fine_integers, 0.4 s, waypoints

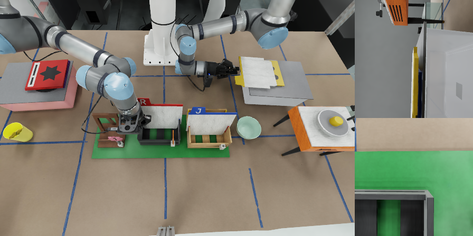R 560 -118 90, 4 4 -100, -3 -100 -4, 7. L 267 385 119, 11 99 1, -1 1 -100, 26. Camera 853 14 801, -42 6 -91, 5 100 4
55960,-11813,8986,-31038,537,-566,721,26701,38489,11943,-15615,892,-797,2630

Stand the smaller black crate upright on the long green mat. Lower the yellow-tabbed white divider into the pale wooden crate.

55949,-11808,9111,-31037,543,-565,2356,27100,41346,12152,-15617,877,-805,2610
